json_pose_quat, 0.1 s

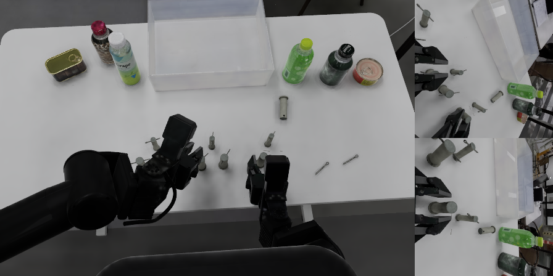R 405 -127 42, 85 0 -53, 0 -100 0, 34. L 405 43 121, 61 -36 -71, -50 -87 1, 16. Camera 143 11 846, 38 0 -93, 1 -100 0
{"right": {"position": [0.405, -0.127, 0.042], "rotation": [0.002, -0.875, -0.001, -0.484], "gripper": 0.034}, "left": {"position": [0.405, 0.043, 0.121], "rotation": [0.105, 0.892, -0.237, 0.369], "gripper": 0.016}}

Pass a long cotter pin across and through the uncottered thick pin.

{"right": {"position": [0.397, -0.126, 0.048], "rotation": [0.001, -0.875, -0.001, -0.483], "gripper": 0.035}, "left": {"gripper": 0.017}}
